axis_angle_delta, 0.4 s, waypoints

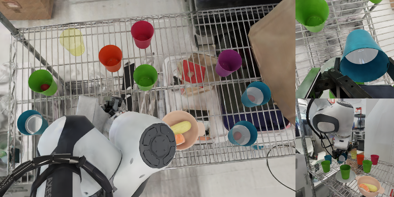R 664 108 136, 29 38 -88, 95 -23 21, 75. Camera 531 -2 855, 25 -2 -97, -8 -100 0

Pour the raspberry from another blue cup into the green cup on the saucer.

position: 2.1 0.9 1.4; rotation: -0.65 -0.14 0.75 17.8; gripper: 3.5
